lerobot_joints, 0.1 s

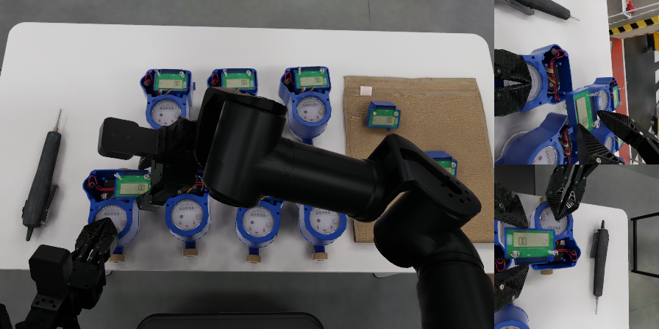R joints -63 -10 67 -106 -32 79 32, 370 166 173, -1 52 -85, 100 1 0, 52. L joints 27 87 -40 -141 54 -15 51, 305 236 115, 81 -14 -57, -17 -99 0, 0. Camera 152 0 943, 32 -3 -95, 1 -100 3
{"right_j1.pos": -62.7, "right_j2.pos": -9.9, "right_j3.pos": 67.4, "right_j4.pos": -106.1, "right_j5.pos": -32.5, "right_j6.pos": 78.9, "right_j7.pos": 32.1, "right_grip.pos": 56, "left_j1.pos": 27.2, "left_j2.pos": 86.9, "left_j3.pos": -39.8, "left_j4.pos": -140.7, "left_j5.pos": 53.6, "left_j6.pos": -15.1, "left_j7.pos": 51.0, "left_grip.pos": 0}

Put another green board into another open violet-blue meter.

{"right_j1.pos": -62.7, "right_j2.pos": -9.7, "right_j3.pos": 67.3, "right_j4.pos": -106.0, "right_j5.pos": -32.4, "right_j6.pos": 78.9, "right_j7.pos": 32.0, "right_grip.pos": 43, "left_j1.pos": 27.3, "left_j2.pos": 86.9, "left_j3.pos": -39.9, "left_j4.pos": -140.7, "left_j5.pos": 53.9, "left_j6.pos": -14.8, "left_j7.pos": 51.0, "left_grip.pos": 0}
